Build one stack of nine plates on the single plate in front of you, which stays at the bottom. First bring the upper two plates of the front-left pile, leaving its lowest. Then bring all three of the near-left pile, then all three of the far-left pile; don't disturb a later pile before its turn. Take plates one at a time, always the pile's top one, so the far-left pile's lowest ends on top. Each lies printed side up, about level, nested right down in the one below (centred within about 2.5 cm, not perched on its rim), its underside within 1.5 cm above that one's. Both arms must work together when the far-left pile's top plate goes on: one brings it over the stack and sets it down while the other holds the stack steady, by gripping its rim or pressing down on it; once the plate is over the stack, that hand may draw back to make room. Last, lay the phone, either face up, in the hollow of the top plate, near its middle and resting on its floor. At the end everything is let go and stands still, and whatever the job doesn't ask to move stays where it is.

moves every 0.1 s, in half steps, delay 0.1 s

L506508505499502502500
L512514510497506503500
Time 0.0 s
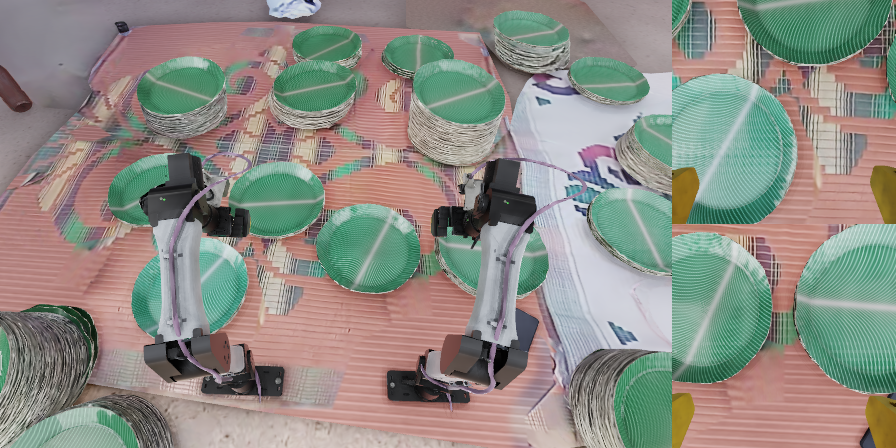C555 R568672366500589546600503494094 L430672368500589545600502496095

L524530524496512507485
L535542536494518510485
L542554547491526516474
L544556554491528519482
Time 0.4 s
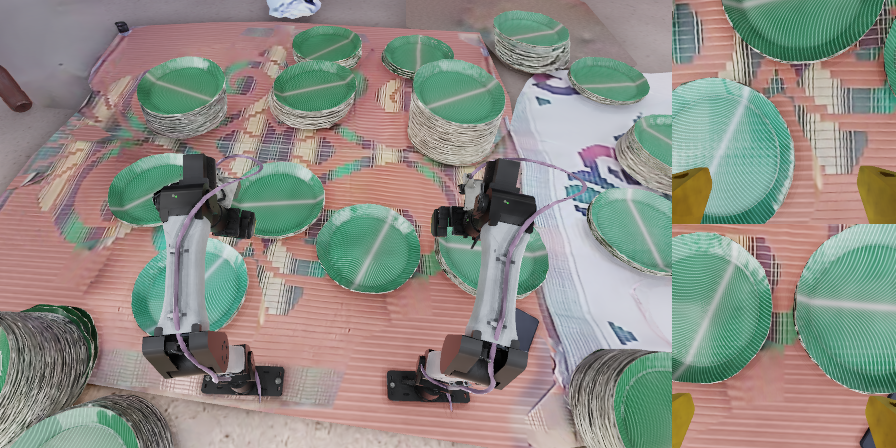C555 R568672366500589546600503494094 L436678372501591541599505486071

L533546547494526519491
L533544547494528519482
L533546547494532522482
L530540539494528519491
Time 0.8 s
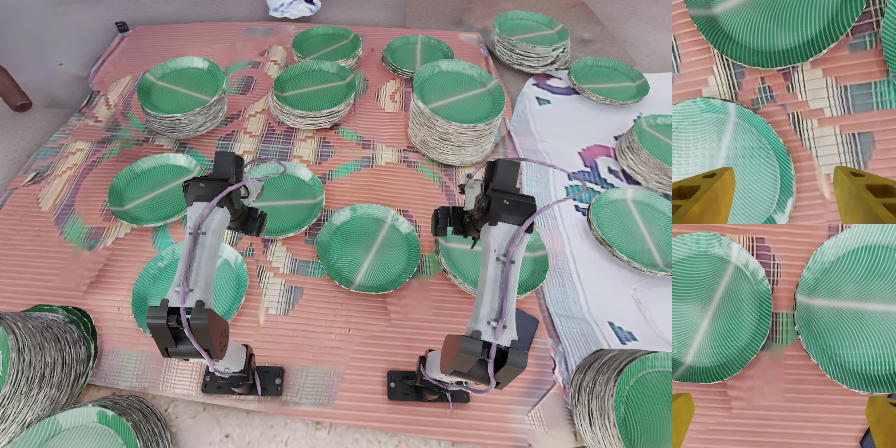C555 R568672366500589546600503494094 L442685378499593537596511473050

L533546539493532520486
L536548541492536522486
L529538533493530518493
L533544539491532519500
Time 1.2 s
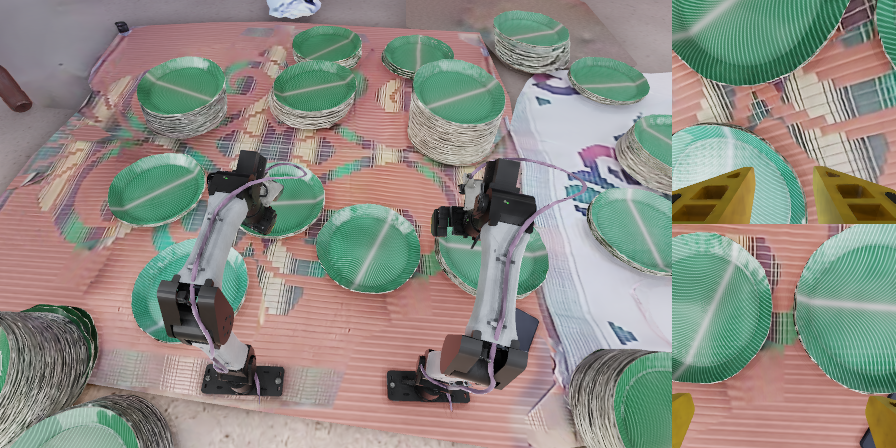C555 R568672366500589546600503494094 L449694385497595531588518455032

L533540542493536520500
L528530538497530516500
L536532541496534517500
L537534546497536519500
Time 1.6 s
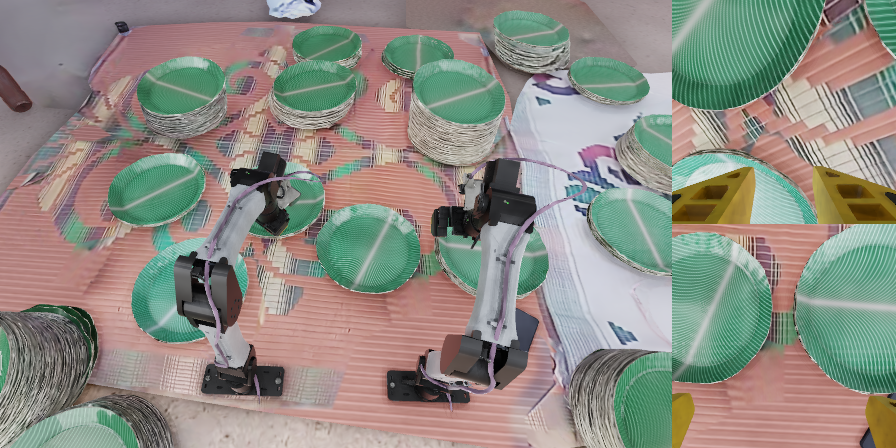C555 R568672366500589546600503494094 L454702390494596527578521442032

L533528542497532516500
L537538543496534517500
L534540543494534519500
L534536543496532517500
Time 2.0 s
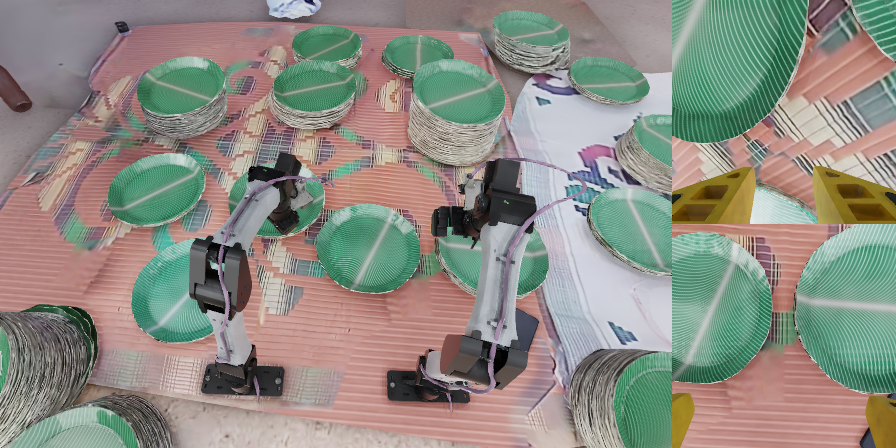C555 R568672366500589546600503494094 L460709396490597524566525429032

L535542539495530515500
L528538532497524513500
L523532531498520511500
L522526527498518509500
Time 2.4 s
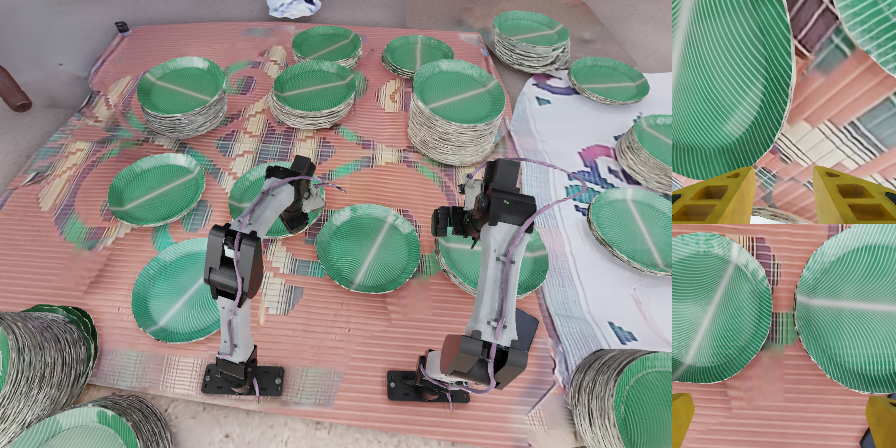C555 R568672366500589546600503494094 L465716401487597522555526421032

L517518520499514507500
L512516516500510506500
L511514515499506504500
L511514512
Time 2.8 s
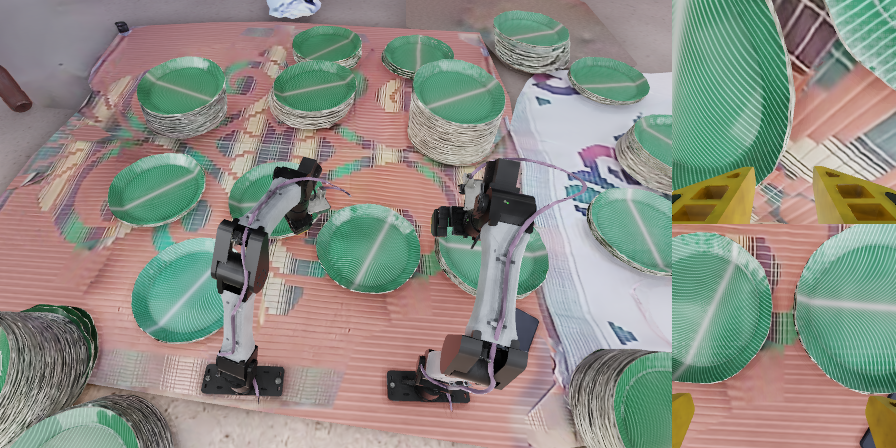C555 R568672366500589546600503494094 L467719403486596523551526418032

L509516511
L509516508
L511516509
L509516508
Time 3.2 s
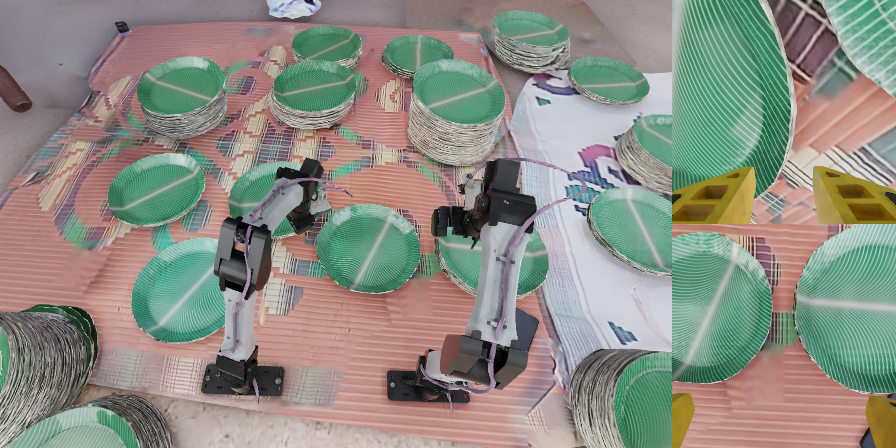C555 R568672366500589546600503494094 L468722404486596523551527418032

L506512505
L503506503
L503502500
hold
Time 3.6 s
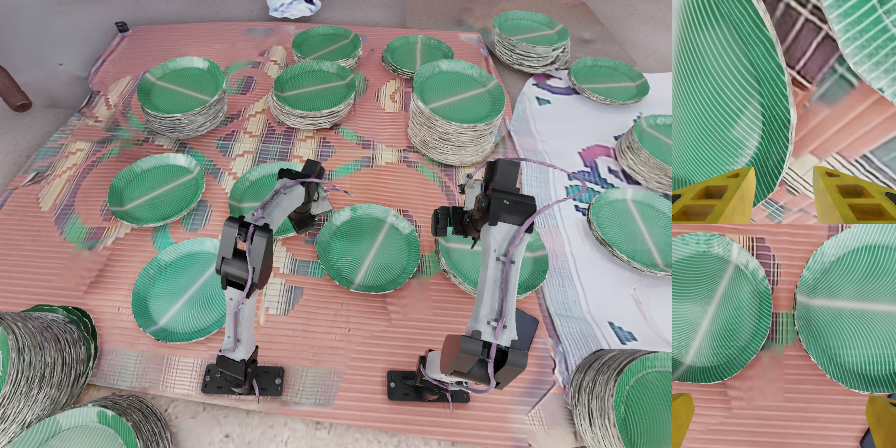C555 R568672366500589546600503494094 L468723405486596523550527418032

hold
hold
hold
hold
hold
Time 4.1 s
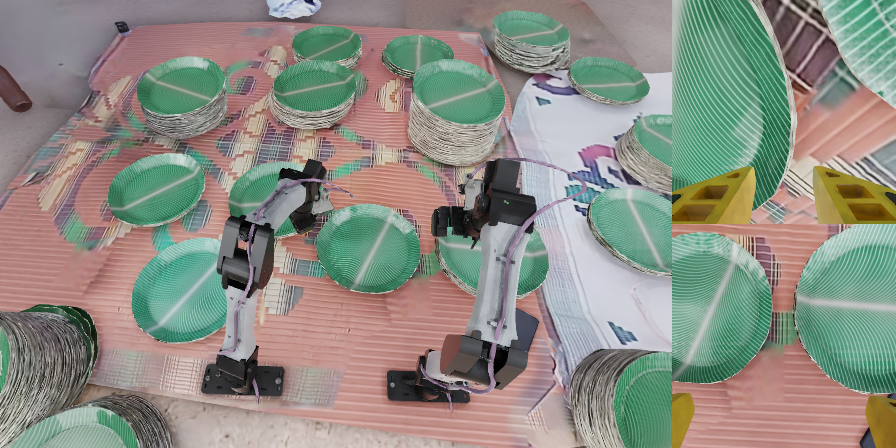C555 R568672366500589546600503494094 L469723405486596523550527418032

hold
hold
hold
hold
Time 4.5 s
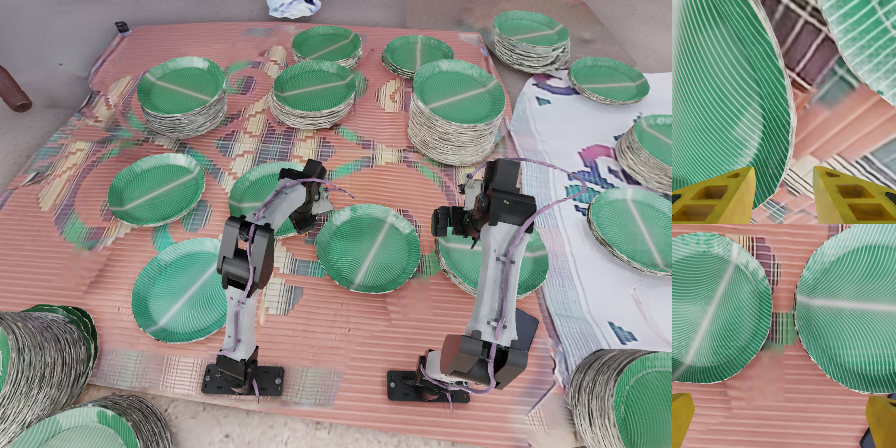C555 R568672366500589546600503494094 L469723405486596523550527417032

hold
L505514504
L509528508
L508540509
L506544511503498500500
L502540510
